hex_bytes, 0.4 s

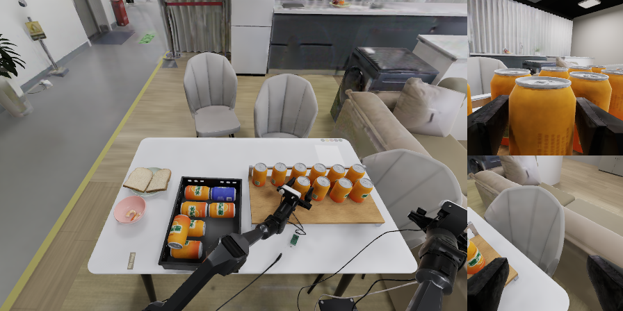R 624 603 321, 67 43 60, 68 -4 -74, 83. L 304 767 579, 62 -15 77, 78 0 -63, 65. Camera 895, 1 71 70, 100 -1 0

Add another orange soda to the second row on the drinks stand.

7ED7FF8048057F680001A7CC7FA8007FD7F380BB65
